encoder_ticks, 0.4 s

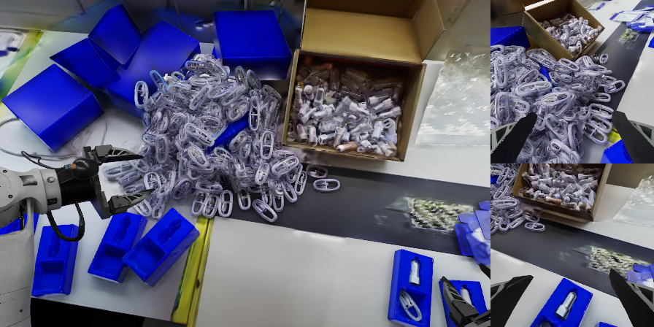R joints -124 -78 154 -121 0 28 80, 259 -417 196, 77 28 -58, 36 -93 3, 82. L joints 103 -67 -120 -115 4 21 -84, 370 226 210, 52 -70 -49, -84 -54 -12, 82. Camera 113 -25 838, 44 6 -90, 14 -99 0
638,1163,3796,673,2047,2366,2958,82,3225,1281,683,737,2094,2291,1097,82

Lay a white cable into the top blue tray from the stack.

638,1163,3796,673,2047,2366,2958,82,3055,1379,951,783,2115,2234,1083,82
